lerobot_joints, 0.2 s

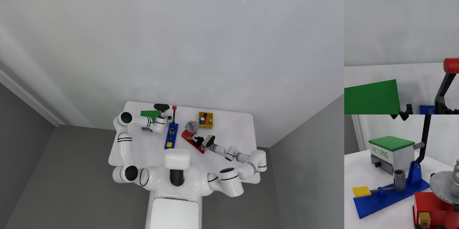R joints 27 75 -163 -79 42 -17 15, 375 -127 76, 52 64 -57, 78 -63 0, 31. L joints -94 -73 -9 -94 -59 53 81, 487 99 226, 60 -4 -80, -7 -100 -1, 47. Camera -170 18 1379, 51 3 -86, 6 -100 0
{"right_j1.pos": 26.9, "right_j2.pos": 75.2, "right_j3.pos": -162.6, "right_j4.pos": -79.0, "right_j5.pos": 42.2, "right_j6.pos": -17.3, "right_j7.pos": 14.9, "right_grip.pos": 49, "left_j1.pos": -93.7, "left_j2.pos": -72.5, "left_j3.pos": -9.4, "left_j4.pos": -94.0, "left_j5.pos": -59.1, "left_j6.pos": 52.6, "left_j7.pos": 80.6, "left_grip.pos": 73}

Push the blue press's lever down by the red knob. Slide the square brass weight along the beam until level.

{"right_j1.pos": 26.9, "right_j2.pos": 75.2, "right_j3.pos": -162.6, "right_j4.pos": -79.0, "right_j5.pos": 42.1, "right_j6.pos": -17.3, "right_j7.pos": 14.9, "right_grip.pos": 51, "left_j1.pos": -97.6, "left_j2.pos": -72.5, "left_j3.pos": -11.3, "left_j4.pos": -89.5, "left_j5.pos": -65.1, "left_j6.pos": 52.3, "left_j7.pos": 86.7, "left_grip.pos": 76}
